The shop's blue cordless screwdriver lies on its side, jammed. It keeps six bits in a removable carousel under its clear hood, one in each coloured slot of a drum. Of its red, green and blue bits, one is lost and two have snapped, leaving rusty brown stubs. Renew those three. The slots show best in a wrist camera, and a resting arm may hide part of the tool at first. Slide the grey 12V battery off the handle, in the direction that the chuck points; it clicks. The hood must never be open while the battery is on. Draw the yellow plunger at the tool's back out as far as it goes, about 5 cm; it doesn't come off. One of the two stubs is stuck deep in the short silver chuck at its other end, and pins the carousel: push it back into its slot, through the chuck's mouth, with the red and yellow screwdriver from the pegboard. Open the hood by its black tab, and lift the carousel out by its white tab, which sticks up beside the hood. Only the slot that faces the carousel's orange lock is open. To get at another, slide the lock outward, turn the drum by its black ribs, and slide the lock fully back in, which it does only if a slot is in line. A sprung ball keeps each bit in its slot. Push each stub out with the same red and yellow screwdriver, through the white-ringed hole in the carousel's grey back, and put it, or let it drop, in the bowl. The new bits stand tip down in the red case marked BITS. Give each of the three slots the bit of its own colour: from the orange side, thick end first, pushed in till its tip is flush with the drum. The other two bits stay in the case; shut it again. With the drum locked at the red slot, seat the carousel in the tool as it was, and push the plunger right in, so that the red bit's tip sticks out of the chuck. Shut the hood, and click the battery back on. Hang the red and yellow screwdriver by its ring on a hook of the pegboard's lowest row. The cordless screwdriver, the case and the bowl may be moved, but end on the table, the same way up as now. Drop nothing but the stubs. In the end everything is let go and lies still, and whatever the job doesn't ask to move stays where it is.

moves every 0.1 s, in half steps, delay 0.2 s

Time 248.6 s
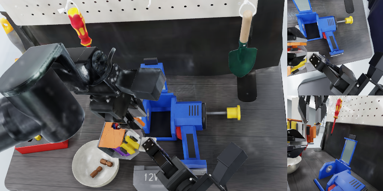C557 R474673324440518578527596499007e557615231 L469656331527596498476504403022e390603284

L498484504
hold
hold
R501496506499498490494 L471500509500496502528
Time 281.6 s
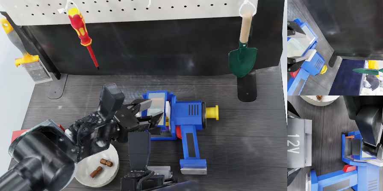C557 R471708314501589545600500497088e534622246 L474689354567548556564500423040e393627258

R507486493502502500500 L489526487494500505500
R508492497 L489526487494500505500
R510498499 L489526487494500505500e487494507
R514500501 L489526487494500505500e485494510
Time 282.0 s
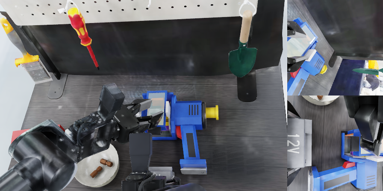C557 R472706313502589546600500496088e536622245 L474689354567548556564500423040e393626259

R514500499 L489526487497500506500
R508500499 L489526489496500504500
L489526487494500505500
L489526487494500505500
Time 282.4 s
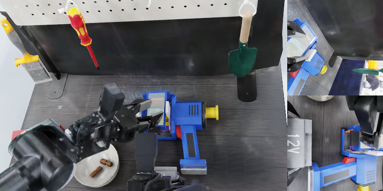C557 R475706313502589546600500496088e538621244 L474689354567548557564500424040e392626260

L489526487494500505500
L489526487494500505500
L489526487494500505500
L489526487494500505500
L489526487494500505500
L489526489494500505500
L489526489494500505500
L489526487494500505500
L489526487494498505500
L489526487494498505500
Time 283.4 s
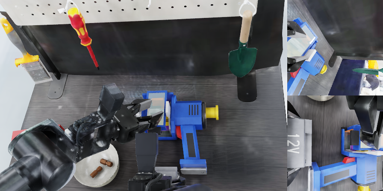C557 R475706313502589546600500496088e538621244 L474689354567548556564500423040e392625260

L489526487494500505500
R506500499 L489526487494500505500
R512498501 L489526487494500505500
R520498502 L489526487494500505500
R522498502 L489526487494500505500
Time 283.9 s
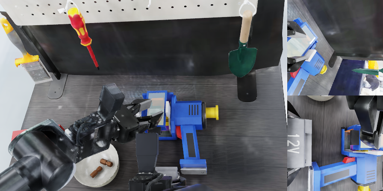C557 R476706313502589546600500496088e539621244 L474689354567548557565500424040e392626260

R532500503 L489526487494500505500
R542500502 L489526487494500505500
R550502501 L489526487494500505500
R546502499 L489526487494500505500
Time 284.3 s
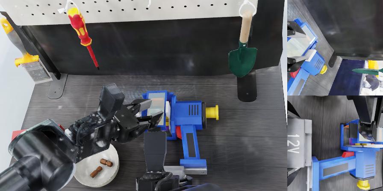C557 R481705313501589547600501496088e543619243 L474689354567548556564500424040e392626260

R540502498 L489526487494500505500
R526502497 L489526487494500505500
R520502498 L489526487494500505500
R520504498 L489526487494500505500
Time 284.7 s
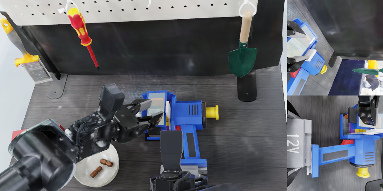C557 R488705313501588547600501496088e548617241 L474689354567548556564500424040e392625260

R522504498 L489526487494500505500
R522504498 L489526487494500505500
R524504498 L489526487494500505500
R524504498 L489526489494500505500
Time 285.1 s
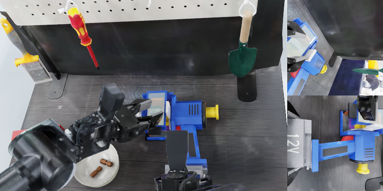C557 R491705313501588547600501496088e549616241 L474689354567548556564500423040e392625260

R524504498 L489526489494500505500
R518504496 L489526489494498505500
R510504497 L489526487496498504500
R510504497 L489526487496500504500
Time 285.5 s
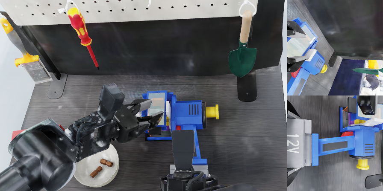C557 R493705313501588547600501496088e551616240 L474689354567548556564500423040e392625260

R510504497 L489526487494500505500
R510504497 L489526487494500505500
R508504497 L489526487494500505500
R508504497 L489526487494500505500
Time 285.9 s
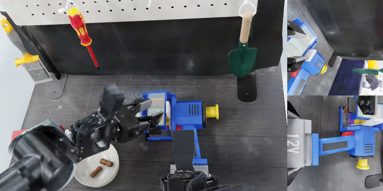C557 R493705313501588547600501496088e551616240 L474689354567548557564500424040e392626260

R508504497 L489526487494500505500
R508504497 L489526487494500505500
R508504497 L489526487494500505500
R508504497 L489526487494500505500
R508504497 L489526487494500505500
R508504497 L489526487494500505500
R504504498 L489526489494500505500
R504504498 L489526489494500505500
R504504498 L487526489494500505500
R504502498 L487526489494498505500
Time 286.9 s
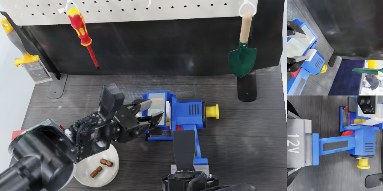C557 R494705313501588547600501496088e551616240 L474689354567548556564500423040e392626260

R504502498 L489526489494498505500
R504504498 L489526487494498505500
R504504498 L489526487494500505500
R504502498 L489526487494500505500
R504502498 L489526487494500505500
R504504498 L489526487494500505500
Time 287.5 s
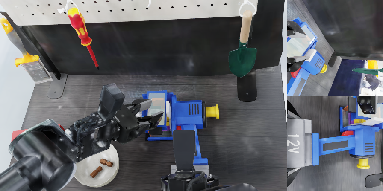C557 R494705313501588547600501496088e551616240 L474689354567548556564500423040e391625260

R502502500500500500519 L491496491494500505500
R498502502500500500519 L495466494494500505500
R494500503500500502514 L483448490
R488498503 L474436480
R486496503 L463444472
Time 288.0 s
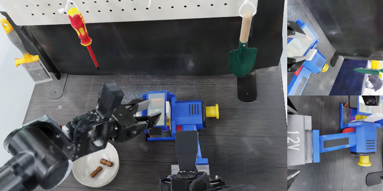C557 R495706313503589546600500495107e551616240 L473683353566551555564500423040e386625259

R488496503 L476464478
R486496501 L468474477502500500540
R486496503 L451476471500500500540
R486496503 L439474468498500500540
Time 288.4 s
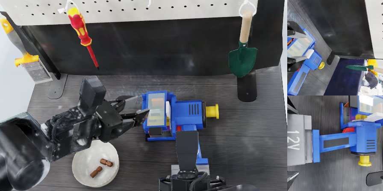C557 R495706313502589546600500495107e551616240 L466675348566551555564500423052e376625255

R486496503 L460482478500498500536
R487470489 L460486480500498500524
R487444475 L449484469498500500512
R493434471 L433482471
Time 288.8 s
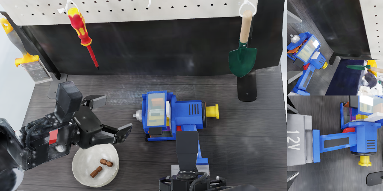C557 R495704312502589546600500495107e553615239 L457670343566551556565500424104e365623250

R492456481 L456490478
R504458481 L483498490
R522448474 L501500494
R528444475 L502498498
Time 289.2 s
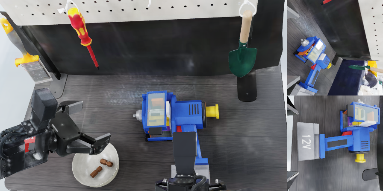C557 R495694307501589546600501495107e559611236 L447668339565552556565500424107e358621245

R515462484
R513472489
R517472486
R519474488
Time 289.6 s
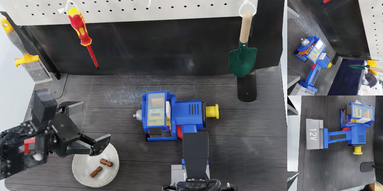C557 R501685303501589546600501496107e565606232 L448668339565552556565500424107e358621245

R511478491
R507482493
R506486495
R504488496
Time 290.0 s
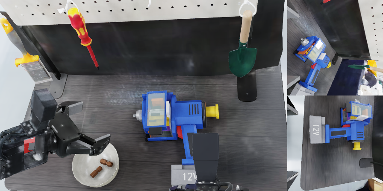C557 R505681300502589546600501496107e569602230 L448668339565551556565500424107e358621245

R502486496
R504486496
R504486496
R500492498
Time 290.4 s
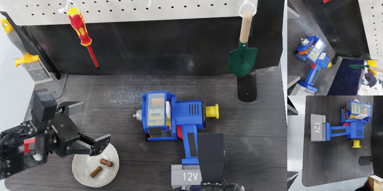C557 R507679299502589546600500495107e571600229 L448668339565551556565500424107e358621245

R494496501
R492496501
R494496501
R494496501
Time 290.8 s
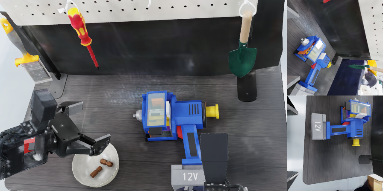C557 R508679299502589546600500496107e572599228 L448668339565552556565500424107e358621245

R494498501
R492498501
R492498503
R492498503
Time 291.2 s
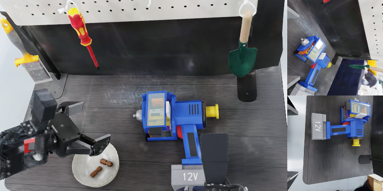C557 R508679299502589546600500495107e572599228 L448668339565552556565500424107e358621245

R492496503
R492496501
R492496503
R494496503
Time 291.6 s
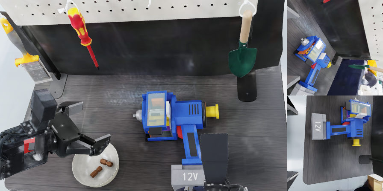C557 R508679299502589546600500495107e572599228 L448668339565552556565500424107e358621245

R494498503
R494498503
R494498503
R494496503
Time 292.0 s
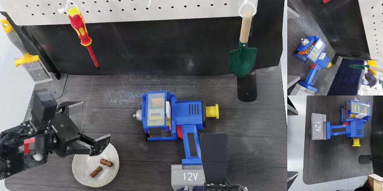C557 R508679299502589546600500495107e572599228 L448668339565552556565500424107e358621245

R494496503
R494498503
R494498501
R494498501
R494498503
R494498503
R494498501
done
